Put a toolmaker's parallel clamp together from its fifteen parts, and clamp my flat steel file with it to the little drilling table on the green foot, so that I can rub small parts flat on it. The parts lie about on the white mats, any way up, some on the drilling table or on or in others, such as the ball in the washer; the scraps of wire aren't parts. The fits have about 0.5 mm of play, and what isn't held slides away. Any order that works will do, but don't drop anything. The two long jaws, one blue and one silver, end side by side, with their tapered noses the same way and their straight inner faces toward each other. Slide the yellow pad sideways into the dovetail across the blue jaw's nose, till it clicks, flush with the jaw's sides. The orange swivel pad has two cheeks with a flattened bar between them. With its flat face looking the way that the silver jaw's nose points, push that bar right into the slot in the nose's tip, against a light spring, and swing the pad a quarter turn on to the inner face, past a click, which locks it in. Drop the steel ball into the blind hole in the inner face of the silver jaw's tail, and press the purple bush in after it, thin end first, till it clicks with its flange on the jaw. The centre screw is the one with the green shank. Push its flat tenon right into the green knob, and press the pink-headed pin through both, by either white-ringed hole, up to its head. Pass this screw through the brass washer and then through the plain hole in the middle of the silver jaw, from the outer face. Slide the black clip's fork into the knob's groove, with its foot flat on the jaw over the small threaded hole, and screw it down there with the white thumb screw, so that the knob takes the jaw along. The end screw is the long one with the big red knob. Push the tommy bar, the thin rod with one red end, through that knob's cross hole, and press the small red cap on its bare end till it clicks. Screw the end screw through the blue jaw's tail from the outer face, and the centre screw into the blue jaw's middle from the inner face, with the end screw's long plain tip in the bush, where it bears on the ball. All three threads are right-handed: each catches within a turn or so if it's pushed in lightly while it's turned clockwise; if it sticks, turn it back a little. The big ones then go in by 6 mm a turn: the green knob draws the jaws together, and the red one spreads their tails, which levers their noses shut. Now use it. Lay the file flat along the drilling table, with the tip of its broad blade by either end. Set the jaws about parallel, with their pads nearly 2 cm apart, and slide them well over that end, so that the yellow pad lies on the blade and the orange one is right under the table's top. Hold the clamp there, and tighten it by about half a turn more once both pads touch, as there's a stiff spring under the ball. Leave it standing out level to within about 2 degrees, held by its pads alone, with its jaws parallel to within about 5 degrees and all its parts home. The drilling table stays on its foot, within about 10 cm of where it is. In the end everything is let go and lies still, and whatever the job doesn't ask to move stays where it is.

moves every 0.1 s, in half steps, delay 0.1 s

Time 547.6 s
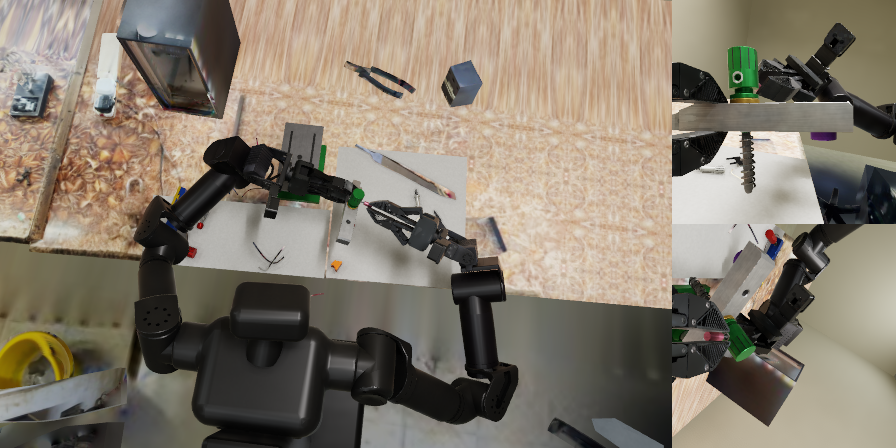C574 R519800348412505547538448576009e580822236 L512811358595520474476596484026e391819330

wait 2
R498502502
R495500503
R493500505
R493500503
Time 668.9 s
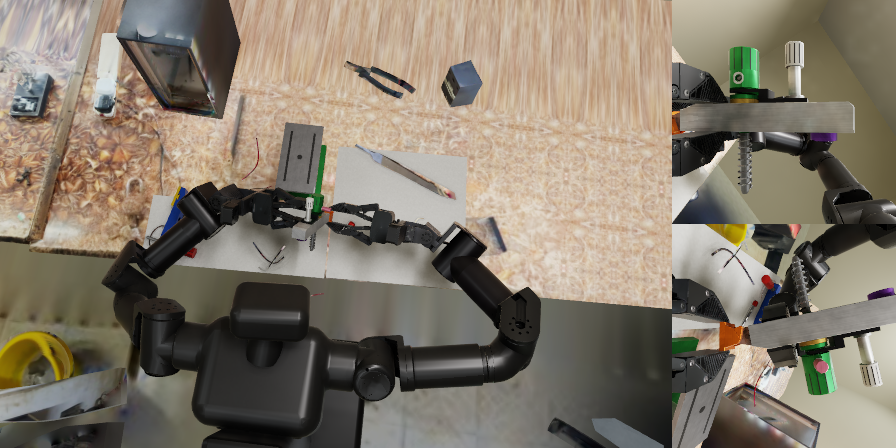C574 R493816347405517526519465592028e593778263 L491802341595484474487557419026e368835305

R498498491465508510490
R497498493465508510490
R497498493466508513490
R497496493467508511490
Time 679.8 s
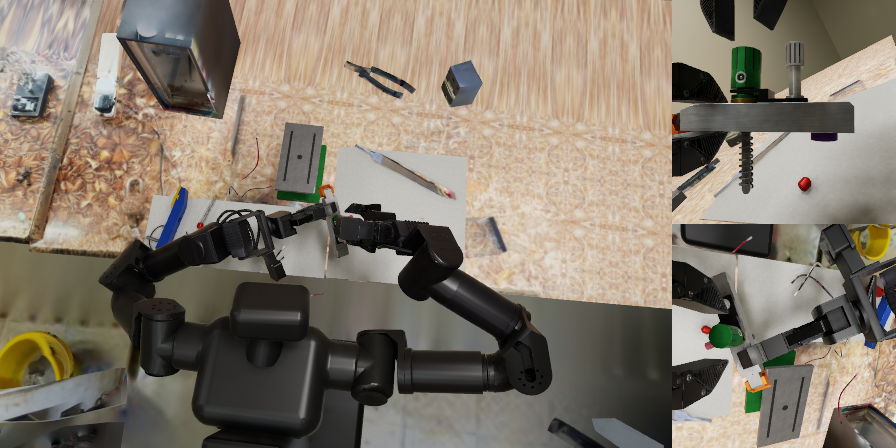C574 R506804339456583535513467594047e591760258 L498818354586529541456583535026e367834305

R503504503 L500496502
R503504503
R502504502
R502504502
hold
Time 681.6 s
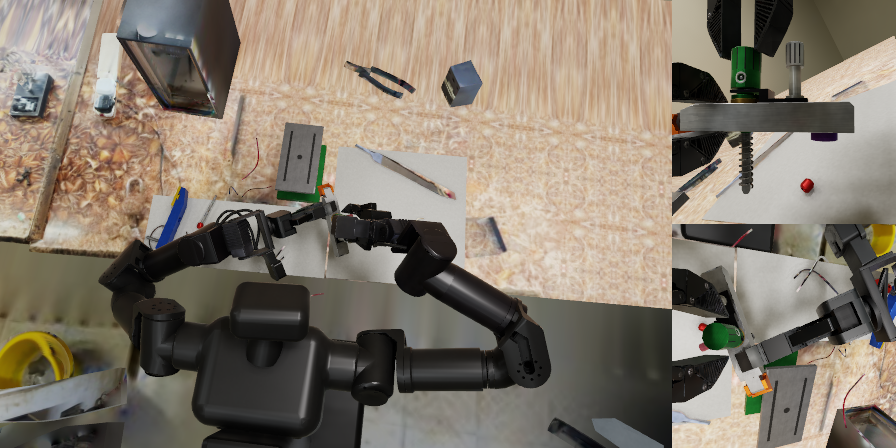C574 R505809341456583535512467593039e590759260 L497817355586528542456583535026e367834305

R498506502
R498508502
R495508503
R495510503
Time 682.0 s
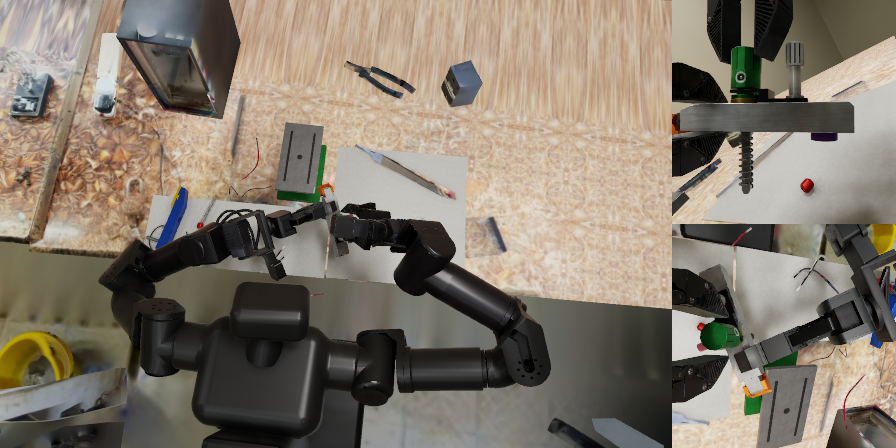C574 R504810342456583536513467593039e590758261 L497817355586528542456583535026e367834305

R498510502
R498508502
R498506502
hold
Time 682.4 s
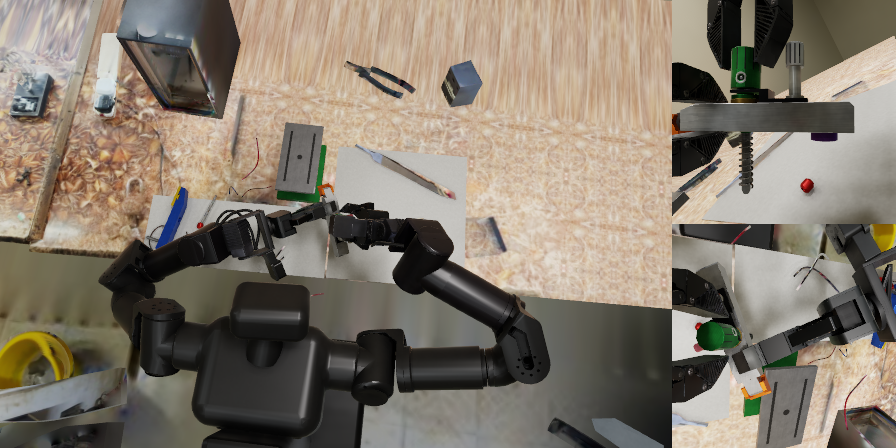C574 R503811342457583536513466593039e590758262 L497817355586528542456583535026e367834305

hold
hold
R500502498500500498461
R500502498500500500461
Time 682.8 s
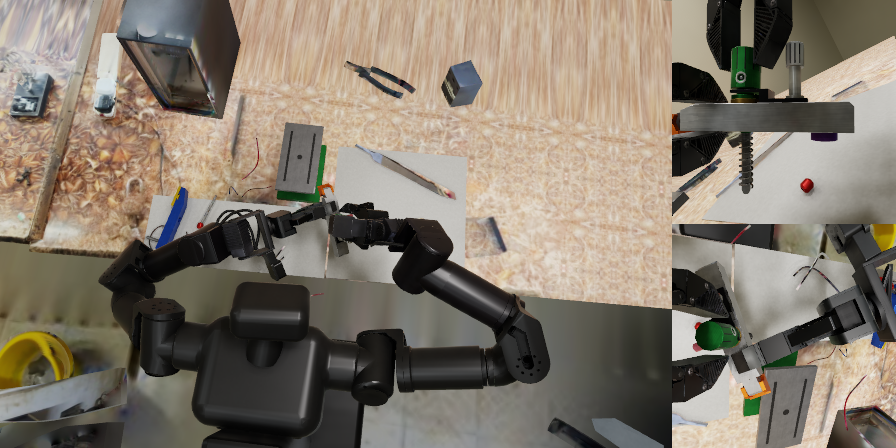C574 R503811342457583536512466593034e590758262 L497817355586528542456583535026e367834305

R500500500500500500471
R500500500500500500471
R500500500500500500471
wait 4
L502500500500500500514
L502500500500500500512
L500500500500500500510
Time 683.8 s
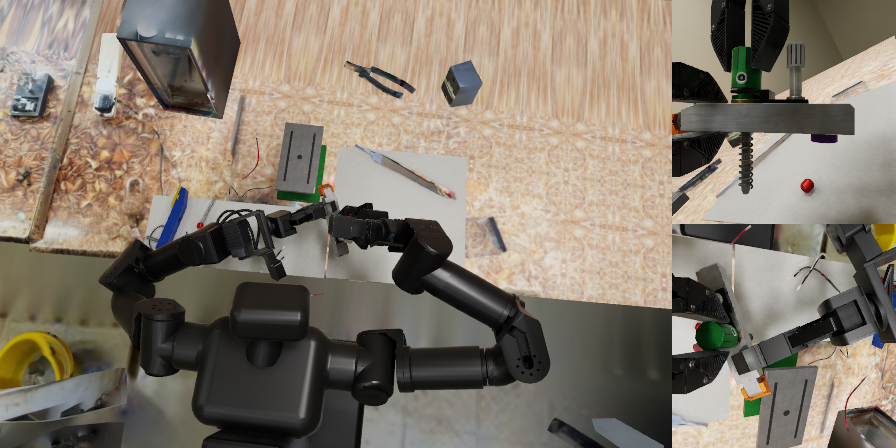C574 R503812342457583535512467593029e590758262 L498817355586527542457583535030e367834305

R500496502 L498506500
R500496502 L498508500
R500496502 L498510500
R500496502 L498510500
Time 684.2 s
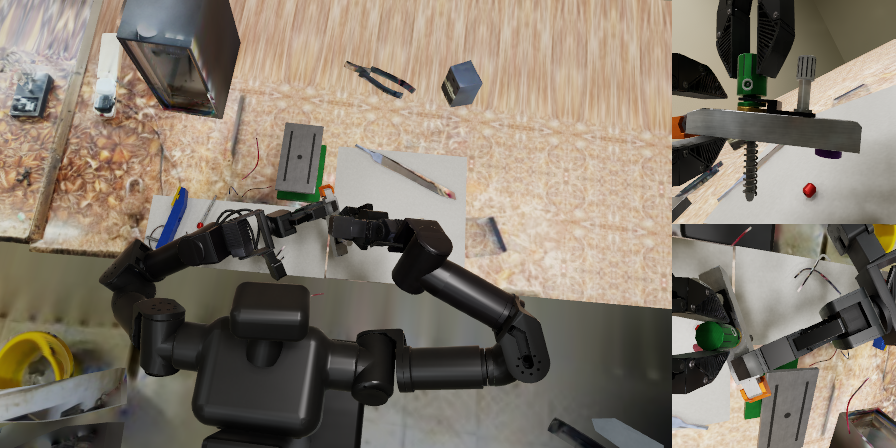C574 R503812342457583535512467594029e590758262 L498816355587527542457583535037e367834305

R500496502 L498510500
R500496502 L500510500
R500496502 L500510500
R500496502 L500510500
L500510500
L500510498
L500508498
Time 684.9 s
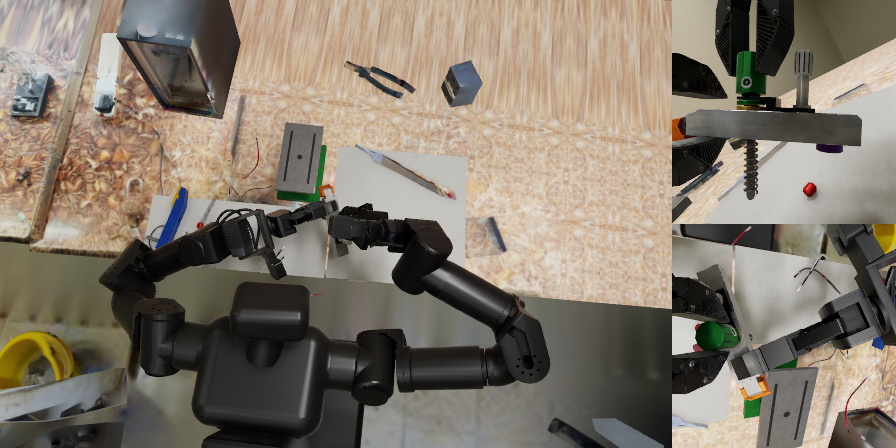C574 R503812342457583535512467593029e590758262 L498816355587527542457583535037e367834305

L500506498
L500506498
L500506498
L500504498
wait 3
L488500497
L477498495
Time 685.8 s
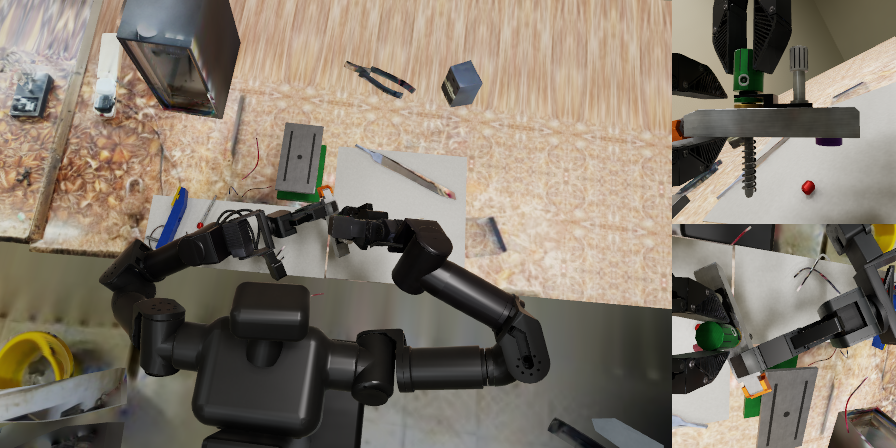C574 R503812342457583535512467593029e590758262 L497817355586528542457583535037e367833305

L468496495
L468496495
L468496495
L469496493
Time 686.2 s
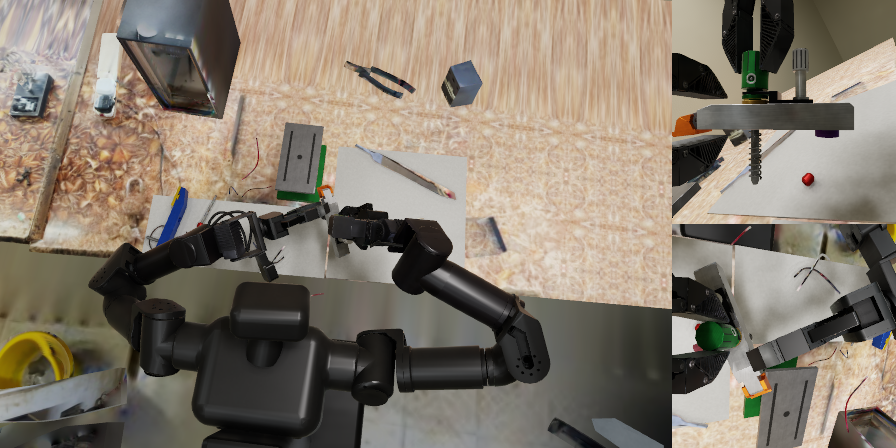C574 R503812342457583535512467593029e590758262 L492816353587528542457583535037e361831302

L469496493
L470496495
R499498506502496492490 L470494503495496495500
R496496509506492485490 L471492512490492490500
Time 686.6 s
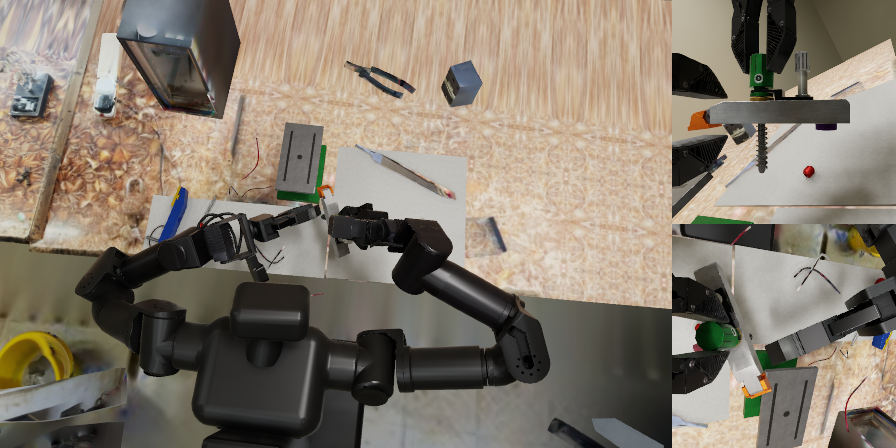C574 R503811342457583535512466593029e589757262 L487815352587527542457584534037e355827298

R493494511506490483490 L470494514488492489500
R492494508504490482490 L473494512490492490500
R493494511504490482490 L472494514490492490512
R493494511504490482490 L473496512487492487512
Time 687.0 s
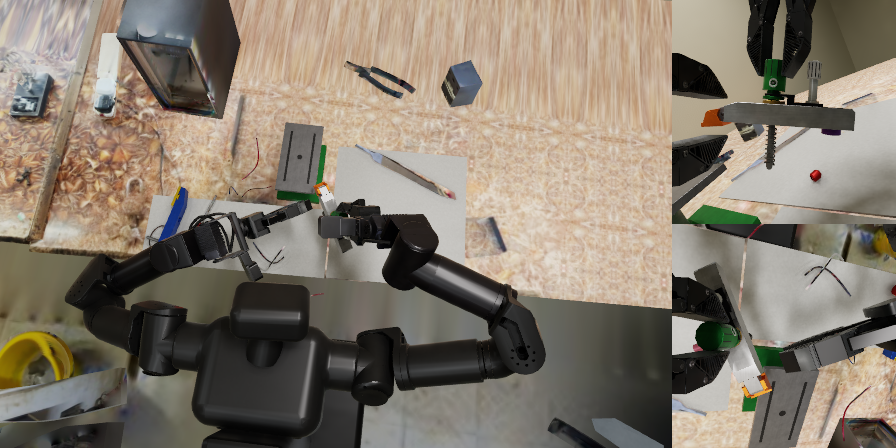C574 R502810344465586536501462592029e586750267 L481813354587523544463589526038e351825293

R493494511504492484490 L472496516487492487509
R493494511504492482490 L472496514486492489500
R498496508503494488490 L479498512493494494500
R499498506503494488490 L479496510494494492500e494502480
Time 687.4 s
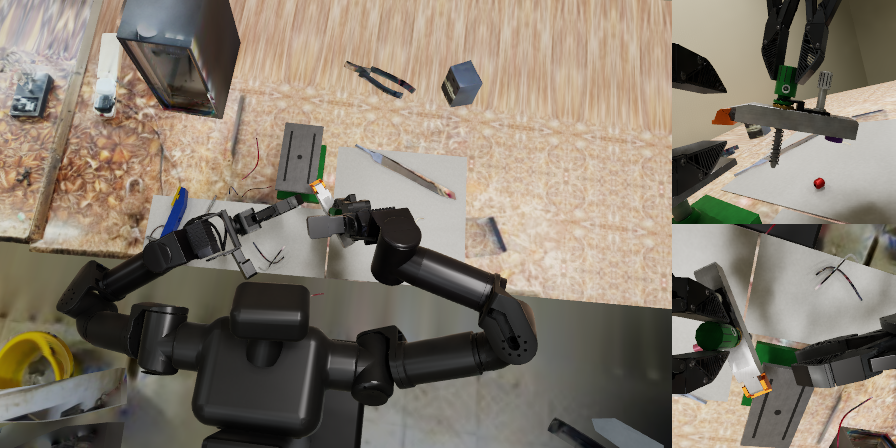C574 R500809346472589537491460591029e581743271 L476812357586520546470594516048e348824289

R498498508503492486490 L477494511488494489500e493502476
R496496509502492482490 L475494513486494489500
R495494511502492482490 L472496516486492489500
R498496508503494488490 L478500514491494494500
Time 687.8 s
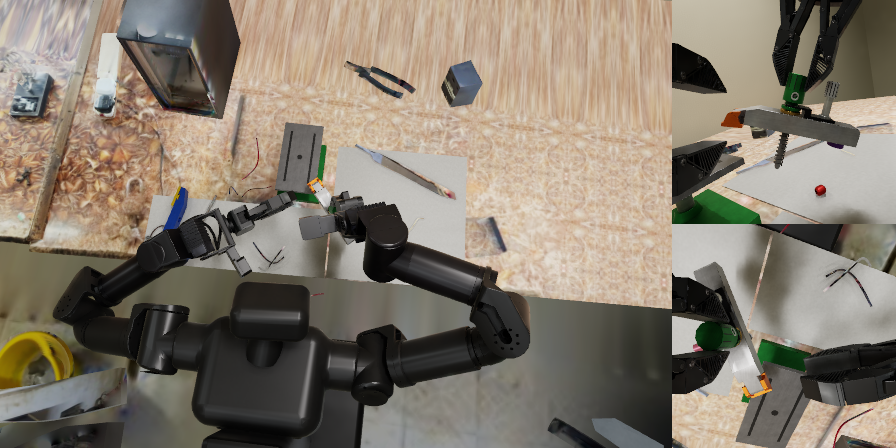C574 R499808348479591537482459590029e577739274 L472811358586517548477597507048e346823285

R498496508503494488490 L479500512491494494500
R496496509502492484490 L475496513488494489500
R495496511502492482490 L470496514486492489500
R497496512502492482490 L470500516486492491500
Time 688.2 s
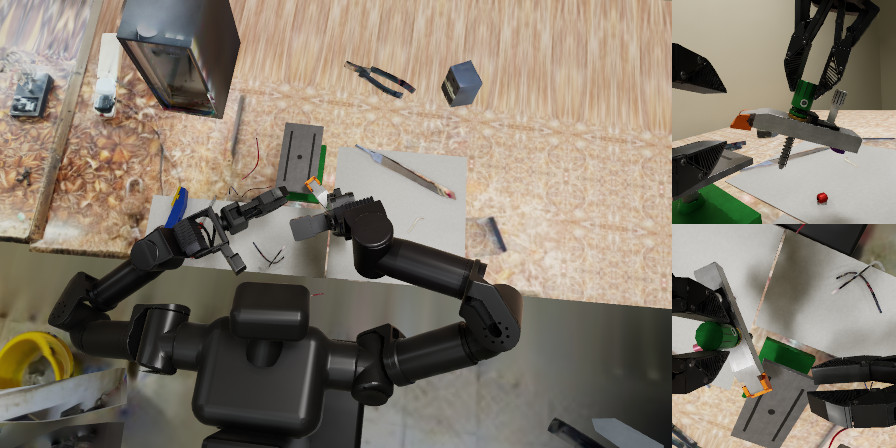C574 R498807350486592538473460588029e572734276 L468810360585515550483599498048e345822281

R496494509500490482490 L472498514484494488500
R495494511500490482490 L470496514484494488500
R497496512502492482490 L470496516484492488500
R500498510502492482490 L472498514486492491500e505512477
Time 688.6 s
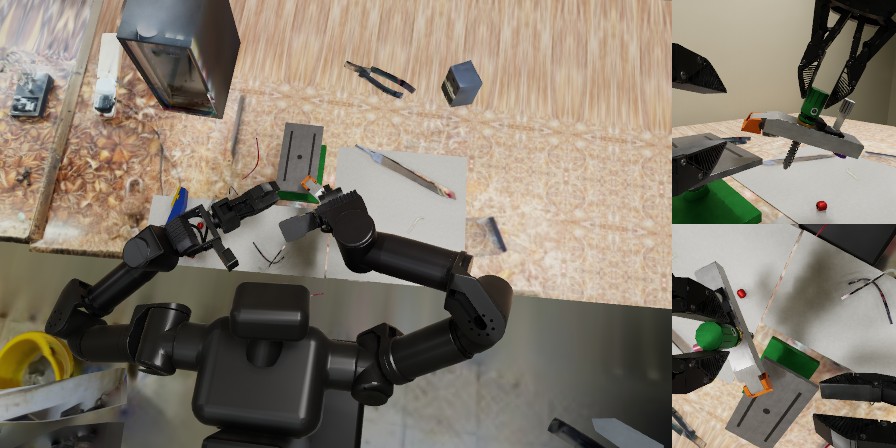C574 R496806352495592538461463585029e566729279 L463809363585514551492599487048e344822277

R498496510500492482490 L472500514486494491500
R497496512500490482490 L470496514484494488500
R497494514500490482490 L468498513482494490500
R500496510500492484490 L473498512484494490500
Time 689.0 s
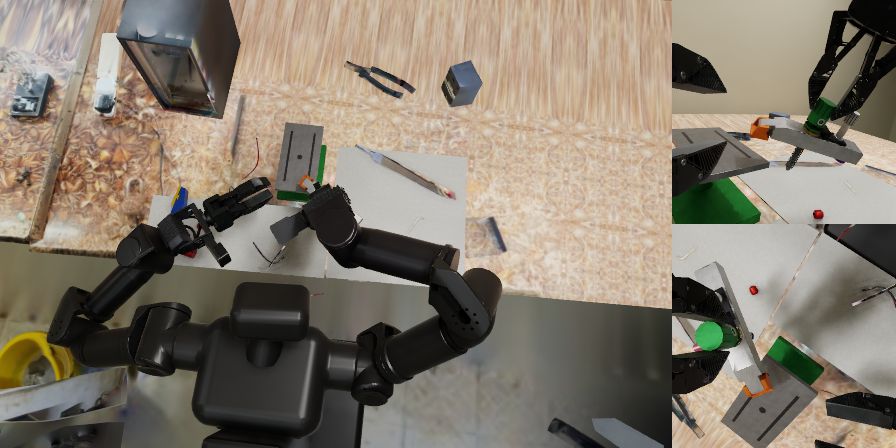C574 R495805354503592538450468581029e559725282 L457809365584513553500597475048e344824273

R498496510502492484490 L472498514486492491500
R498496510500490484490 L470498514484494490500
R497496512500488482490 L468498513481494492500
R499496512500490484490 L470498514483494492500
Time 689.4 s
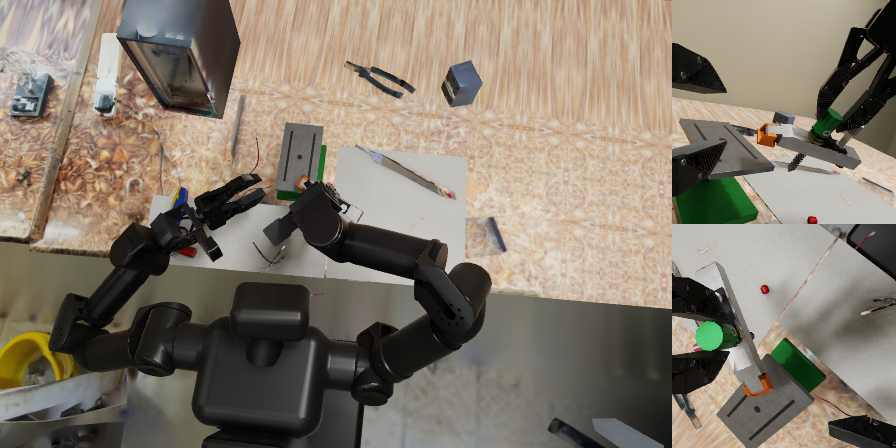C574 R493804355510591539440474576029e553722283 L452808367583514554508593464048e345826270

R498496510499490485490 L473498512485494493500
R498494510500490484490 L471500512481494492500
R495494511500488484490 L468498513481494492500
R498496510499490485490e485500513 L471498512485496493500
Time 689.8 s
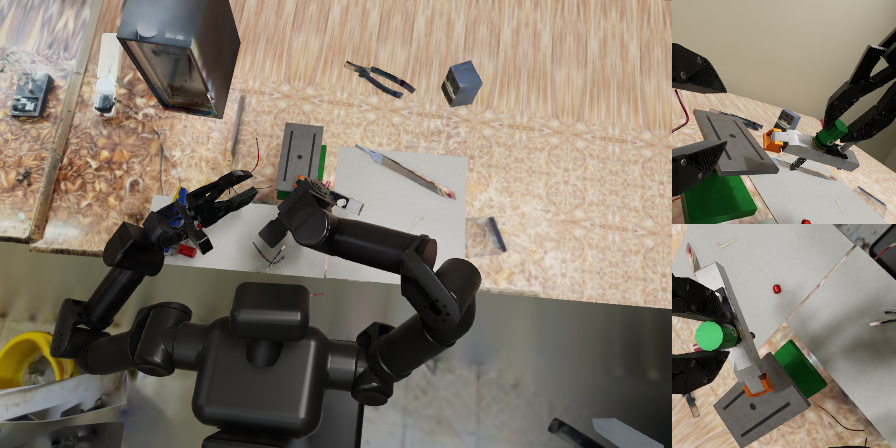C574 R491802357517590540431482570029e548720285 L447808368582516554515587452048e346827268

R498496510499490487490 L471500512483496494500
R492500506499486487490 L469500511481494494500
R492498508499484485490 L469498511481494494500
R496498507499488487490 L473498508485496494500
